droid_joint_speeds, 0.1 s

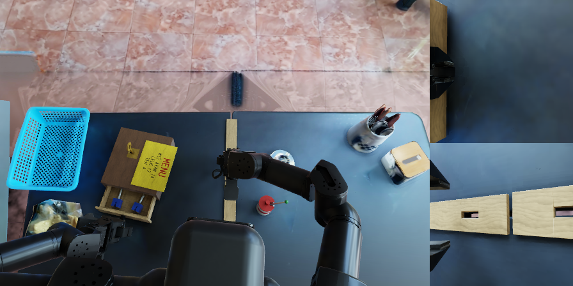R joints -62 -19 100 -74 56 -14 53, 506 -37 42, 43 2 -90, -4 100 0, 58. L joints -52 91 -113 -127 -93 -12 -32, 231 346 38, 37 -6 -93, 16 99 0, 12. Camera 40 -1 1257, 40 2 -92, 8 -100 1

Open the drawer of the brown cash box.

[0.00, 0.00, 0.00, 0.00, 0.00, 0.00, 0.00, 0.43, 0.09, 0.12, -0.08, -0.07, -0.15, 0.11, 0.03, 1.00]
